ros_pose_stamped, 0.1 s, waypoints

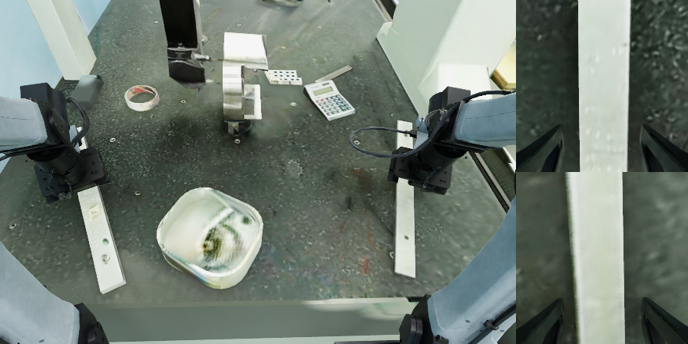R 346 -340 16, 30 -11 -95, -34 -94 1, 63. L 330 340 25, 29 15 -94, 45 -89 0, 63. Camera -66 21 553, 63 -5 -77, -3 -100 4
right_pose: {position: {x: 0.3460, y: -0.3397, z: 0.0160}, orientation: {x: 0.972, y: -0.171, z: 0.160, w: 0.031}}
right_gripper: {position: 0.0627}
left_pose: {position: {x: 0.3298, y: 0.3401, z: 0.0254}, orientation: {x: -0.959, y: -0.229, z: -0.163, w: 0.040}}
left_gripper: {position: 0.0628}

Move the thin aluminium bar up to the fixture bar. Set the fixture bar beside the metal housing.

right_pose: {position: {x: 0.3479, y: -0.3397, z: 0.0140}, orientation: {x: 0.974, y: -0.156, z: 0.160, w: 0.026}}
right_gripper: {position: 0.0623}
left_pose: {position: {x: 0.3252, y: 0.3367, z: 0.0173}, orientation: {x: -0.962, y: -0.219, z: -0.159, w: 0.034}}
left_gripper: {position: 0.0624}
